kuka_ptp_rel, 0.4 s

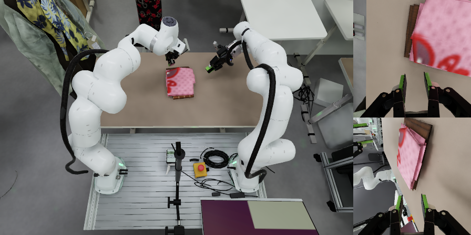R joints 3 34 -2 -89 52 84 -41, 570 -204 98, -40 78 -47, 22 -42 -88, 40. L joints -32 22 2 -91 8 119 35, 598 50 146, 17 3 -99, -92 -36 -17, 39. Camera -258 16 1129, 43 -1 -90, -1 -100 1

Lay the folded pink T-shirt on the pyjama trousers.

R: PTP_REL {A1 -0.37, A2 -0.10, A3 -0.14, A4 0.53, A5 -0.07, A6 -0.72, A7 0.25}
R: GRIP(39.9)
L: PTP_REL {A1 -0.07, A2 -2.99, A3 -0.04, A4 -1.53, A5 0.04, A6 -1.46, A7 0.10}
L: GRIP(39.8)
